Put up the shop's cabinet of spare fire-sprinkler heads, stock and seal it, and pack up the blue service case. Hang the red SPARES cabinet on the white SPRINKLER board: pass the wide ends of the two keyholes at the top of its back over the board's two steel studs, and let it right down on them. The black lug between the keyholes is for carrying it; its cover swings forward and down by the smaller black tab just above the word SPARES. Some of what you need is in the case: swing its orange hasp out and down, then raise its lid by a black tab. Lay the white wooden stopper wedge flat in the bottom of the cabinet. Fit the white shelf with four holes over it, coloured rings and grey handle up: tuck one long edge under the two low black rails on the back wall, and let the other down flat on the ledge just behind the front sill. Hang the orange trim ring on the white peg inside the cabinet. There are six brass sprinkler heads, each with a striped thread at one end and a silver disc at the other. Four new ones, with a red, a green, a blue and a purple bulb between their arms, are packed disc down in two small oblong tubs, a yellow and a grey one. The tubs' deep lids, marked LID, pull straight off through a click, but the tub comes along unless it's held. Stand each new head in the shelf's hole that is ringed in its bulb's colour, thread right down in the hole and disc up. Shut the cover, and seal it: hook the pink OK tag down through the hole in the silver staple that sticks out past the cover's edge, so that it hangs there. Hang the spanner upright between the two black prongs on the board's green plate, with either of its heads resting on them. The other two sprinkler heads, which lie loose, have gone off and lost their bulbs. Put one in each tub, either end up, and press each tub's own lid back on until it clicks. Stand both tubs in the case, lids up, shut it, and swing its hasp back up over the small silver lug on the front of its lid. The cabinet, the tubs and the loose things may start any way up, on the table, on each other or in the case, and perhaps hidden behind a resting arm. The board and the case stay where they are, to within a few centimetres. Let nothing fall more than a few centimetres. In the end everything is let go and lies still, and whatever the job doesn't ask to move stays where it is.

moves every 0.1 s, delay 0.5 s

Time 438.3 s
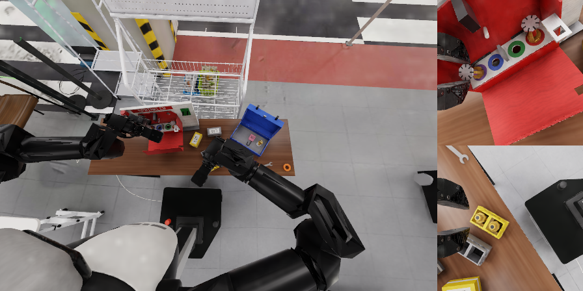C575 R501676274500600500416500555030e564593218 L412668317485594532459524412032e354592260

L501478491
L502472490
L502473489
L501485494
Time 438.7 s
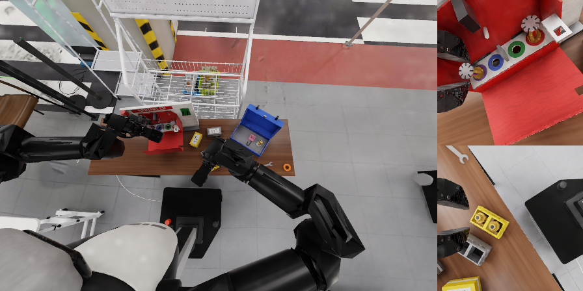C575 R501676274500600500416500555030e564593218 L412668317485594532459524412031e353591260

L500495499e501490501
Le501493501
L500497501
hold
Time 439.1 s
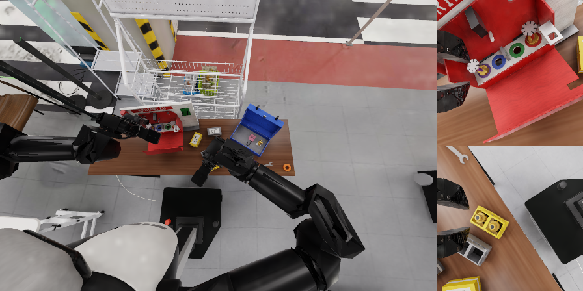C575 R501676274500600500416500555030e564593218 L413658313485594532459523412031e353587261

hold
hold
hold
hold
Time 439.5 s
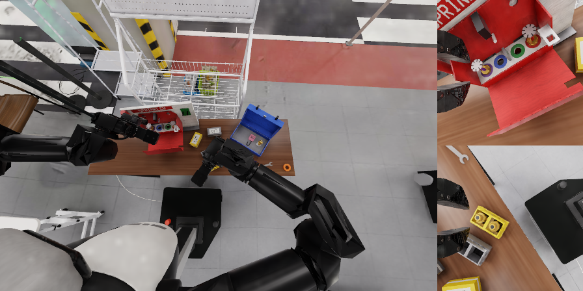C575 R501676274500600500416500555030e564593218 L413657313485594532460524412031e353585261

R500511499
R500520499
R500522497
R500513498
R500510499500501500500
R500511501
